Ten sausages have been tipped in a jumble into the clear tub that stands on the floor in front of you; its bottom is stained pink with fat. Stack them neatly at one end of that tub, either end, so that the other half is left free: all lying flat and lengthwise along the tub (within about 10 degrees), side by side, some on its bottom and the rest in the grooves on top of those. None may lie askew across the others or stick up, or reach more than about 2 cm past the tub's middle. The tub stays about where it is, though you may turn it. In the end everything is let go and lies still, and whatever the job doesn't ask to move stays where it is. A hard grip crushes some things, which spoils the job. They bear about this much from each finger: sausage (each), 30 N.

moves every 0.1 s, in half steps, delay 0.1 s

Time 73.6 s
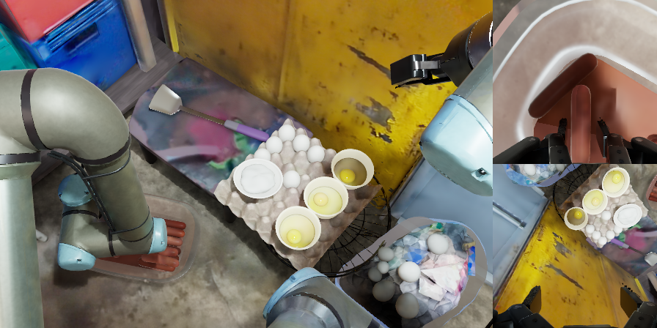C562 R564633353498588547400502493087 L410809350500600499594500535036

L500514500
L500506500500500500484
L500502500500500500484
L500500502500500500485
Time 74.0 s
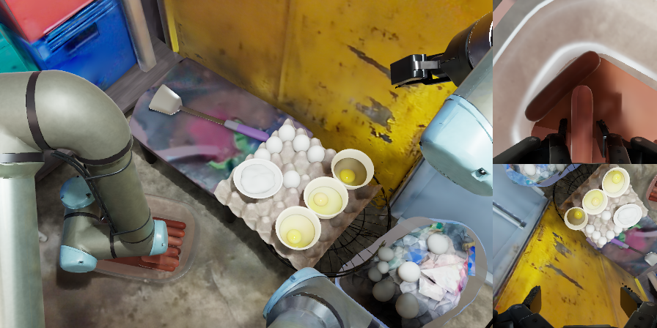C562 R564633353498588547400502493087 L410810349500600499594500535022

hold
L500492502
L500484500
L500460500
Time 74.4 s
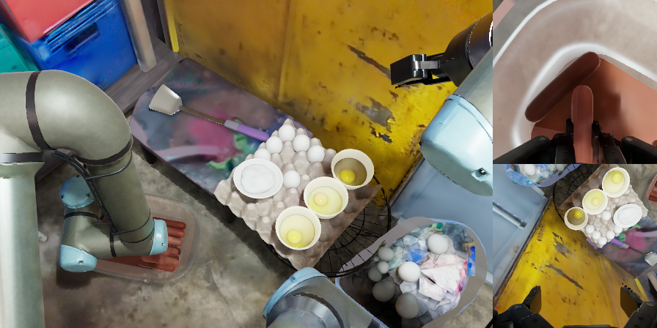C562 R564633353498588547400502493087 L410809350500600499594500535021

L500444500
L525426498492490508500
L550422495482480516500
L583418494475470521500
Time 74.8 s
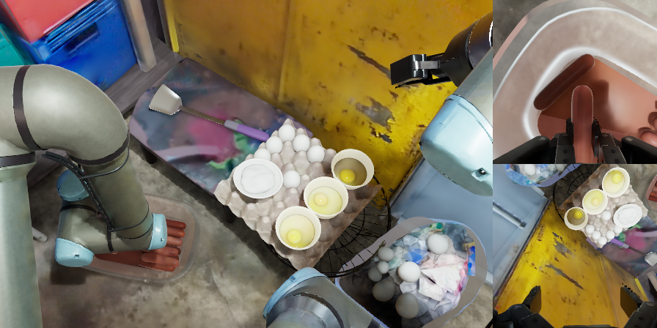C562 R564633353498588547400502493087 L414798349496600494592506540021

L596418493473468520500
L567448495483480513500
L529478500493492505500
hold
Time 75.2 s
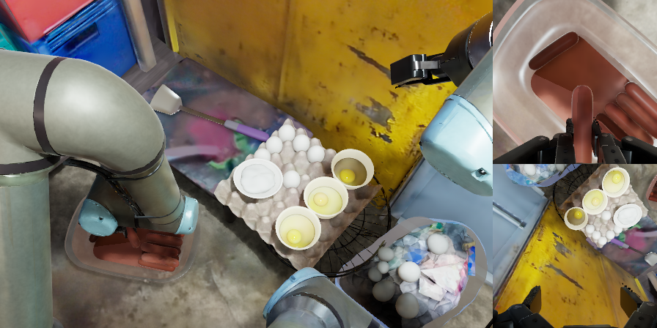C562 R564633353498588547400502493087 L426788348488598481584520550021

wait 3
L502502500500498500500
L506504499500492502500
L514510501497480503500
L524516501493470505500
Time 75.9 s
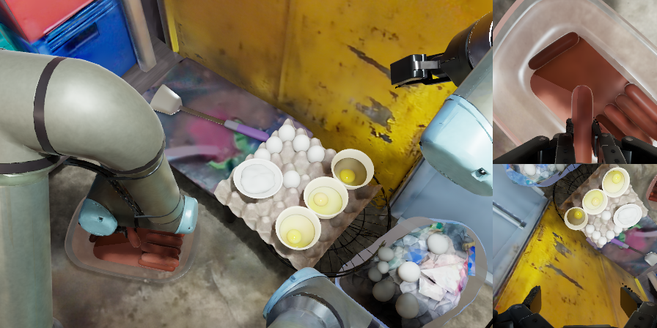C562 R564633353498588547400502493087 L426788348489597480582520554021

L532520503490462506500
L537522500490458508500
L541524501490454510500
L541524499489452512500
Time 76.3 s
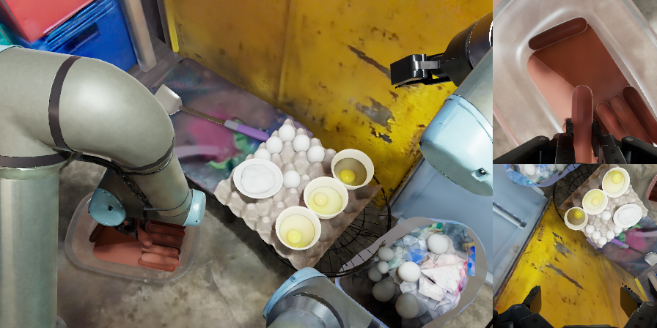C562 R564633353498588547400502493087 L433792348491595472564528572021

L541522499486450515500
L540520497488452518500
L539520499488454518500
L536516496490460516500
